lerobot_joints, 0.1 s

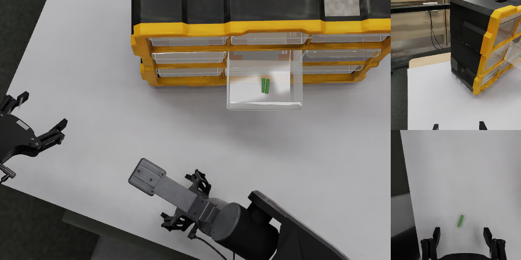R joints 18 24 -76 -97 15 53 9, 213 74 49, 9 41 -91, 98 -22 0, 70. L joints 79 72 -9 -118 -50 -21 16, 258 317 183, 78 -24 -58, -28 -96 1, 69. Camera 166 27 1127, 16 6 -99, 34 -94 0
{"right_j1.pos": 18.3, "right_j2.pos": 23.6, "right_j3.pos": -76.3, "right_j4.pos": -96.7, "right_j5.pos": 14.9, "right_j6.pos": 52.5, "right_j7.pos": 9.5, "right_grip.pos": 100, "left_j1.pos": 79.5, "left_j2.pos": 72.4, "left_j3.pos": -8.7, "left_j4.pos": -118.1, "left_j5.pos": -49.9, "left_j6.pos": -21.2, "left_j7.pos": 15.6, "left_grip.pos": 98}

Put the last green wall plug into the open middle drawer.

{"right_j1.pos": 18.4, "right_j2.pos": 23.3, "right_j3.pos": -76.5, "right_j4.pos": -95.9, "right_j5.pos": 14.8, "right_j6.pos": 52.1, "right_j7.pos": 9.4, "right_grip.pos": 43, "left_j1.pos": 79.5, "left_j2.pos": 72.4, "left_j3.pos": -8.7, "left_j4.pos": -118.1, "left_j5.pos": -49.9, "left_j6.pos": -21.2, "left_j7.pos": 15.6, "left_grip.pos": 100}
